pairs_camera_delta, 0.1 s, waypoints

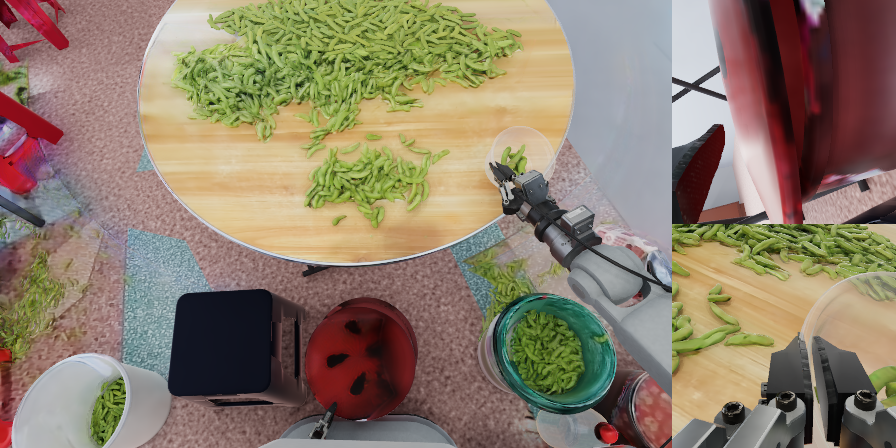R 322 -119 852, -32 -67 67, 87 -49 -7, 8. L -6 526 1188, 49 -62 62, -9 66 74, 83. Camera 880, -6 -38 -92

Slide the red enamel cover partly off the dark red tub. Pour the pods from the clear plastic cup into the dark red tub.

R: position x=+1 y=+47 z=-15 rotation rx=-0.5 ry=-2.1 rz=+0.4 grip=-8 | L: position x=+10 y=-18 z=+9 rotation rx=-0.2 ry=+1.6 rz=-1.1 grip=-13
